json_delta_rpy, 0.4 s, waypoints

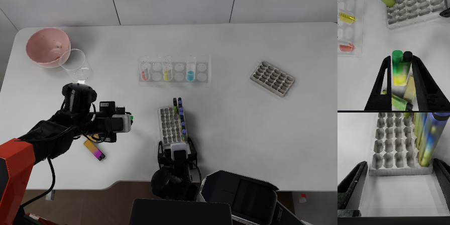R 277 10 14, 92 14 -36, 14 -99 -2, 77. L 314 143 107, 36 -66 -66, -89 -4 -45, 22. Camera 8 -15 868, 40 5 -92, 3 -100 -4

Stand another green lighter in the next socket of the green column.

{"right": {"position": {"x": 0.0, "y": -0.1, "z": 0.1}, "grip": 0.69}, "left": {"position": {"x": 23.0, "y": -94.2, "z": -6.5}, "rotation": {"roll": -25.3, "pitch": 7.5, "yaw": -6.4}, "grip": 0.00}}
